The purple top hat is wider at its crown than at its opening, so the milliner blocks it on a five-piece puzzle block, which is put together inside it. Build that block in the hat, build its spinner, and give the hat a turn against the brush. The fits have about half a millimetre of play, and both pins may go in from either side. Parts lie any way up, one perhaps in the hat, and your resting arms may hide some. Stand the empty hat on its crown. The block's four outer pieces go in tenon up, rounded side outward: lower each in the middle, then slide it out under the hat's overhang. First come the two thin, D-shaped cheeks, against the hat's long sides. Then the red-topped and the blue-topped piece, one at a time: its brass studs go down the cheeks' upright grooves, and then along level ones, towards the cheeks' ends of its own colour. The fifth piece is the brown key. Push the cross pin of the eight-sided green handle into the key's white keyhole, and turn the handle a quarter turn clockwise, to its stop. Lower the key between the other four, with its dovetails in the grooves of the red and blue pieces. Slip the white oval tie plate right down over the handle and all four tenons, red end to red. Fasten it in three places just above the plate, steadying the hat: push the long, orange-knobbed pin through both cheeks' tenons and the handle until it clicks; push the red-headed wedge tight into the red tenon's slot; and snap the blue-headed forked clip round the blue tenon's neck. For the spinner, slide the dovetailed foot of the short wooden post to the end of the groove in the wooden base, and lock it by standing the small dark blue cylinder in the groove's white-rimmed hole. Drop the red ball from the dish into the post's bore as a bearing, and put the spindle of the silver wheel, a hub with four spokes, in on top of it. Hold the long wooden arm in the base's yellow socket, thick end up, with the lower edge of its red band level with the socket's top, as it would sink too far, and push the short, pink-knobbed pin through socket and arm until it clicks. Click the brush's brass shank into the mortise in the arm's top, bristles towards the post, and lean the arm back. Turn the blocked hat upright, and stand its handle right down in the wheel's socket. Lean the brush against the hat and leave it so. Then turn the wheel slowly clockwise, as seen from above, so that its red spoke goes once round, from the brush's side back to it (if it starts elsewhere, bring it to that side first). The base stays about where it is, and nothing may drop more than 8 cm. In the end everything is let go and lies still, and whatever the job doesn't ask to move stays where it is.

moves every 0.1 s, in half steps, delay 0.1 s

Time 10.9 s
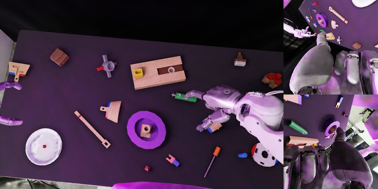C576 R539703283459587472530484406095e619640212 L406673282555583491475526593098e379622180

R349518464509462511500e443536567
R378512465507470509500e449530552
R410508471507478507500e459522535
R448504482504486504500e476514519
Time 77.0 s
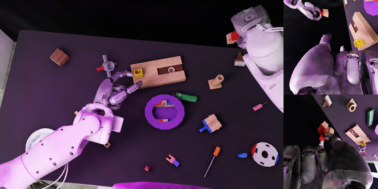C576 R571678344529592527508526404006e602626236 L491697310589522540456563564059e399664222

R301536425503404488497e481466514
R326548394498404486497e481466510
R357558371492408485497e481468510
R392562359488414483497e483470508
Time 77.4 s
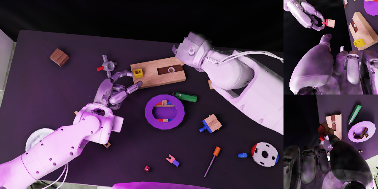C576 R527688323508590543577522440006e598618238 L491697310589522540456563564059e399664222

R424560359488424485497e483472506
R454554370489434487497e487474505
R476544390489446489497e488480503
R491530418491462491497e492484503
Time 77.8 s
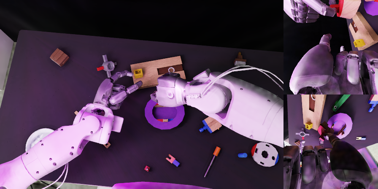C576 R516698298497593536597511480006e595613239 L491697310589522540456563564059e399664222

R497516452495478494497e494490501
R498506482498492498497e498496500
hold
hold
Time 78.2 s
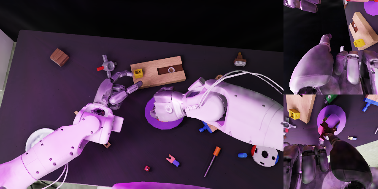C576 R516701289496594533600507493006e594612240 L491697310589522540456563564059e399664222

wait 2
R500514500e498508504
R502538498498502498497e495522509
R502544496e493526509
R500524498e496512504
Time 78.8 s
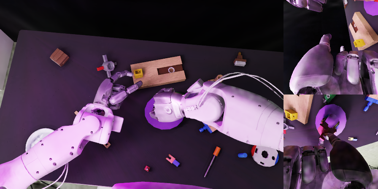C576 R516706289496595532599506492006e593614241 L491697310589522540456563564059e399664222

R500504500
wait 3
R500504500
R502506500
R502508502
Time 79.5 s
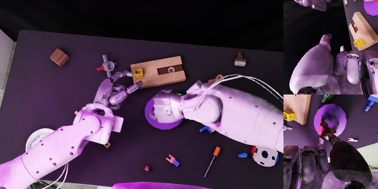C576 R516708289497595532599506492006e593615241 L491697310589522540456563564059e399664222

R500504502e485484506
R500504500e483480506
R500504500
R500504500
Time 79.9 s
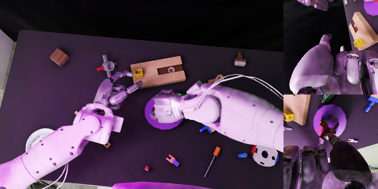C576 R516710289497595532599506492006e591614242 L491697310589522540456563564059e399664222

R498504500
R500506500
R500506500e489490505
Re488488503
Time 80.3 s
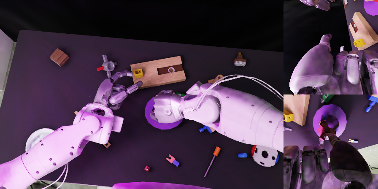C576 R516711289497595532599506492006e590614242 L491697310589522540456563564059e399664222

hold
hold
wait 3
R500508500
R500518500
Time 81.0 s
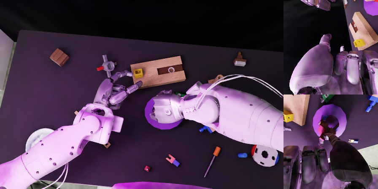C576 R516711289497595532599506492006e589613243 L491697310589522540456563564059e399664222

R500522498
R500522498
R500520500e483502508
R500520500e481498508
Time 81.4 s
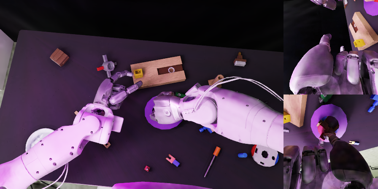C576 R516715289497595532599506492006e588615244 L491697310589522540456563564059e399664222

R498514500
R498510498
R498506498
R500506500
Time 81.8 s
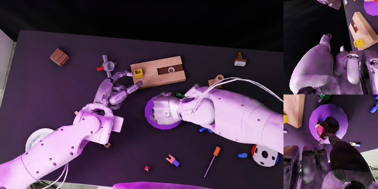C576 R516718289497595532599506492006e585615245 L491697310589522540456563564059e399664222

R500510500
R500512500e483496506
R500514500e481494506
R500512500
